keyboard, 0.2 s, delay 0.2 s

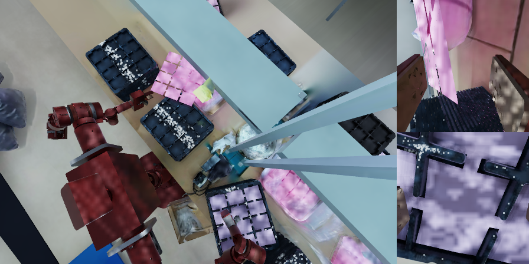R 169 986 -311, 2 100 2, 51 1 -86, 74. L -322 1034 450, 71 40 58, -31 92 -25, 39. Camera 1152, 0 98 18, 100 0 0

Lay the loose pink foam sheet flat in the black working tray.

L> d5 f1 w6 x1
